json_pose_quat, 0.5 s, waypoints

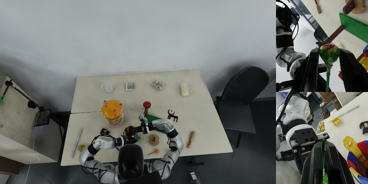R 236 4 239, -12 97 -19, 77 -3 -63, 3. L 196 -12 191, 20 -88 -44, 57 47 -68, 25. Camera -106 -13 1159, 57 -3 -82, -5 -100 0
{"right": {"position": [0.236, 0.004, 0.239], "rotation": [0.592, -0.679, -0.366, -0.233], "gripper": 0.003}, "left": {"position": [0.196, -0.012, 0.191], "rotation": [0.241, 0.210, 0.822, -0.472], "gripper": 0.025}}

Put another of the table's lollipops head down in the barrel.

{"right": {"position": [0.235, 0.004, 0.239], "rotation": [0.596, -0.677, -0.366, -0.229], "gripper": 0.000}, "left": {"position": [0.196, -0.011, 0.192], "rotation": [0.240, 0.208, 0.823, -0.472], "gripper": 0.000}}
